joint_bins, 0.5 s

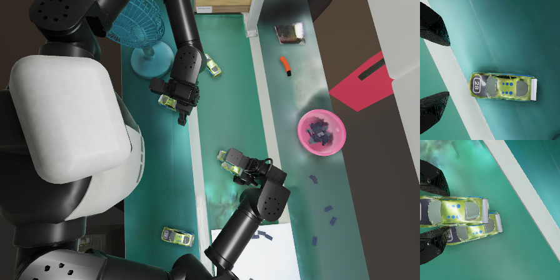R joints -55 -23 69 -78 21 -12 88, 405 -41 63, -22 13 -97, 50 86 0, 51. L joints -86 63 -122 -129 -47 -34 -60, 203 211 57, -6 3 -100, 41 91 0, 74. Camera 284 -103 948, 1 21 -98, 100 -5 0

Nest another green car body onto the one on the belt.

109 149 148 163 119 100 121 26 127 162 118 112 104 112 135 203
